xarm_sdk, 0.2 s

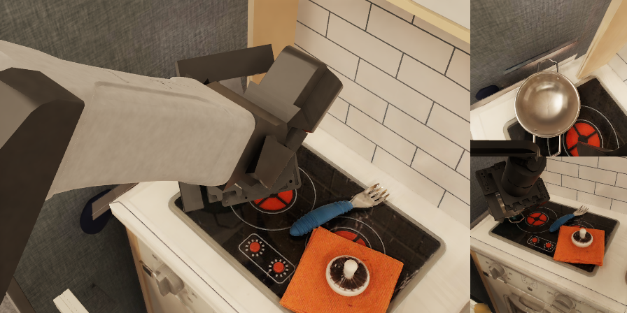R 353 104 50, 34 60 -72, 87 -50 0, 74. Camera 73 -182 597, 45 45 -78, 71 -71 0
arm.set_servo_cartesian([353.3, 104.2, 50.1, -180.0, -43.7, 60.3])
arm.set_gripper_position(850)

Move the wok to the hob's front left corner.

arm.set_servo_cartesian([354.1, 106.7, 40.6, -179.2, -43.2, 58.8])
